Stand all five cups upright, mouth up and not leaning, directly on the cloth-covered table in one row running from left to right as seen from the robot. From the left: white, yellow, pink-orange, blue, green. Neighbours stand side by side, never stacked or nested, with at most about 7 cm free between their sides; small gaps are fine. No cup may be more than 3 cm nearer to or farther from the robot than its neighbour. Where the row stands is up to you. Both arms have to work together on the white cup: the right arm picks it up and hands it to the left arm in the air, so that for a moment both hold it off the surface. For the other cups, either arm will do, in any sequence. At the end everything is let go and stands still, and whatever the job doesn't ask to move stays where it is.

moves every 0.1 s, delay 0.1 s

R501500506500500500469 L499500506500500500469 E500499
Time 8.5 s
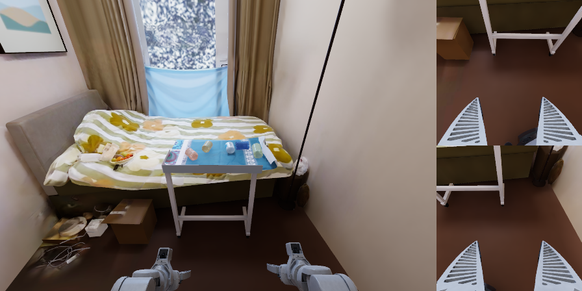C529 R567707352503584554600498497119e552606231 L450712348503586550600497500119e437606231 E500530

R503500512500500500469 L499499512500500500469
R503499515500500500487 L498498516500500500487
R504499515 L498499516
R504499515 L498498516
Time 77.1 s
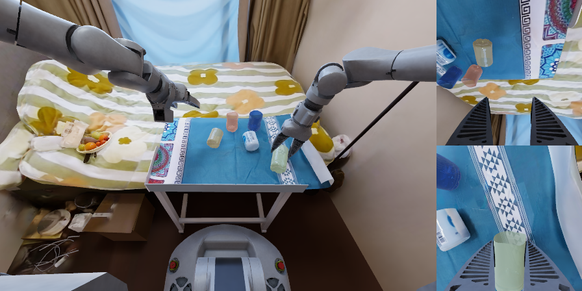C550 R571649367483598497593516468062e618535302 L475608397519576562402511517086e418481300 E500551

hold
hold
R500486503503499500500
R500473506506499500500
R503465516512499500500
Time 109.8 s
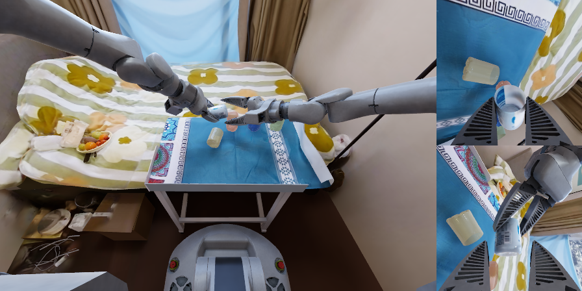C550 R512618400422539549483411543087e620542298 L502623402546577544472465590061e432494314 E500551

R514494494 L498500501
R510496495499500499500
R509496495498501500500 L498500501502501502500
R510494494 L497500501503502503500
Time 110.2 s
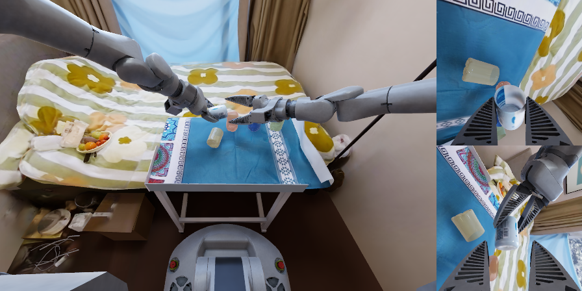C550 R516615398422539549484412544087e623539295 L501623402546577545473464589061e432494314 E500551

R513493494498501500500 L497500501503502503500
R513492494497501500500 L497500501503502502500
R512492494497501500500 L497501501502502502500
R512492494497502500500 L497500502503502503500
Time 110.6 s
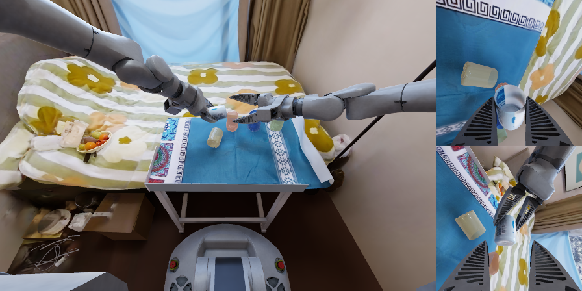C550 R520612397423540549484413547087e626537292 L500624402545577546476461589061e432493314 E500551

R512491495497502500500 L496500503505503505500
R513491497497503500500 L495501502505503505500
R513491497496503500500 L495501501505503505500
R513492496496503500500 L495501501505503505500
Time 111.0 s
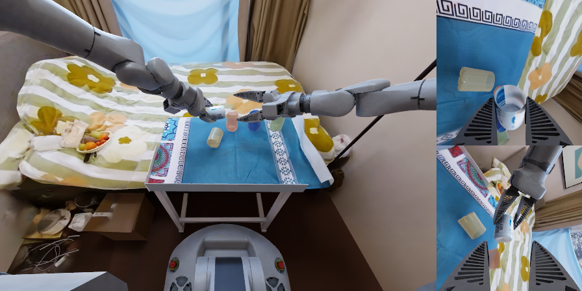C550 R524608394424542549486415551087e629535288 L499624403542577549482455587061e433493314 E500551

R509494498498502500500e506501490 L497500501503503504500
R510495498497502500500e505501491 L495501502504503505500
R512496496494503500500 L493501503506504507500
R513492497494504500500 L493502502506505508500
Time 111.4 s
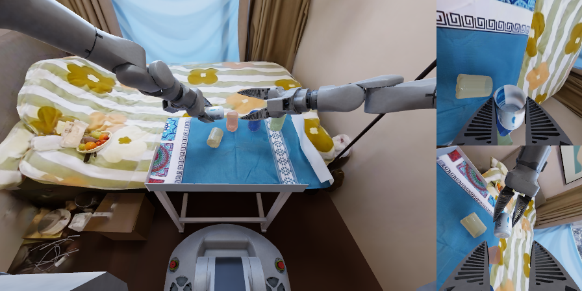C550 R528605393425544549488418555087e632534285 L497624404539576551489449585061e435492314 E500551

R511493499495504500500 L494501502505504507500
R512494499494504500500 L493501503507505508500
R513494498493505501500 L491501504508507510500
R512493499494505501500 L493501502507506509500
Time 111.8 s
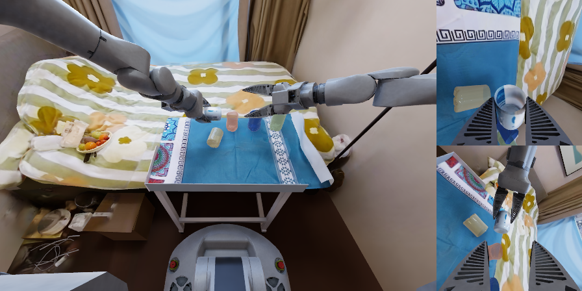C550 R532601393427548549493423564087e634531281 L494626405534576556503440580061e438490314 E500551

R513495498493505500500 L492501503508506510500
R514494499492506500500 L490502504509507513500
R510496500494505500500 L494501503506505509500
R510497499494505501500 L494501503506506510500e507500501
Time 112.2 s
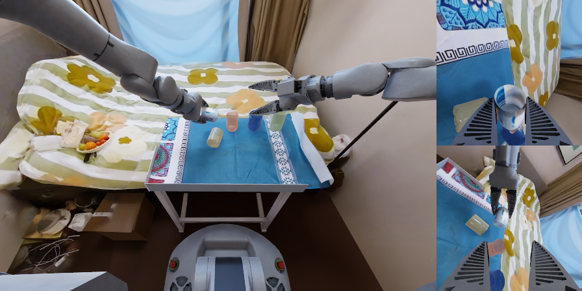C550 R536599393430552550498430571087e635530278 L491626406528574561517434573061e443489315 E500551

R512497498491507501500 L489502504509508514500e510502502
R514497500490508501500 L489504503509508516500
R514497500491508501500 L489505502508508516500
R513498500491508501500 L490504503508508516500
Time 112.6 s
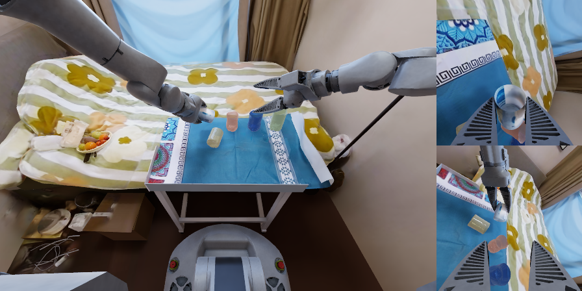C550 R541598392434557550508439579087e636528277 L486627408520572567539432562061e449490316 E500551

R513498500490509501500e501489499 L490504503508508517500
R513498501490509501500e500488500 L490504503508509517500e517508504
R511495503492509500500 L490504503507509517500e516510504
R511500501491509500500 L488506502506507517500
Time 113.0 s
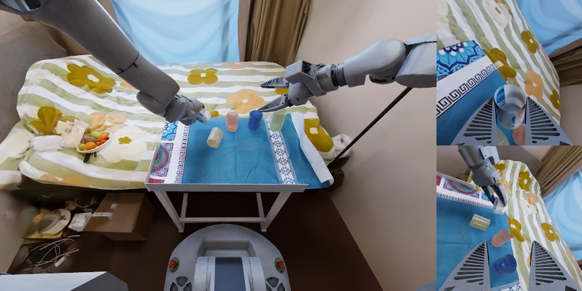C550 R546597393439562550518450585087e636525276 L482628410512568572558436550061e457492317 E500551

R512503500490509501500 L490506502506507518500
R512503501490510501500 L491506502505507518500
R513503502491511501500 L491505503505507518500
R513503502491511501500 L491505504505508518500e521517501
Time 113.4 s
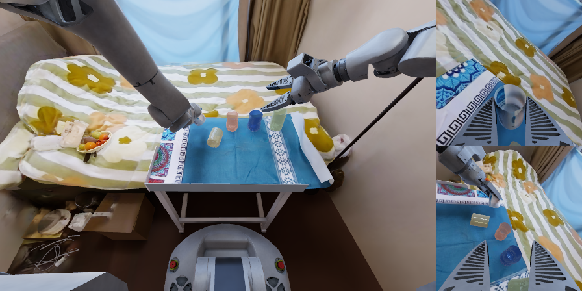C550 R551599393446568549534464587087e636523278 L476631411501563577579452539061e467498318 E500551

R512504502490511501500 L492506503504508519500e520519501
R514505503490512501500 L489507503504506518500
R515507503491513500500 L492506503504506517500
R510505502494508500500 L498504502502504511500
